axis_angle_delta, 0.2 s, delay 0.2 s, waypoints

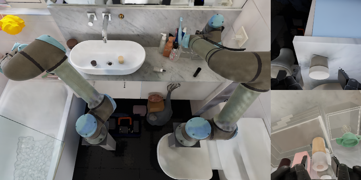R 697 -465 163, 48 -17 -86, 34 94 1, 52. L 477 631 23, 0 -65 -76, 100 0 -1, 76. Camera -185 36 988, 45 1 -89, 2 -100 0

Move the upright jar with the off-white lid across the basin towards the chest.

right position: -3.0 0.7 2.9; rotation: 0.68 0.35 0.64 0.2; gripper: 5.1
left position: 0.1 -1.9 -2.0; rotation: 0.57 -0.28 -0.77 0.3; gripper: 7.5
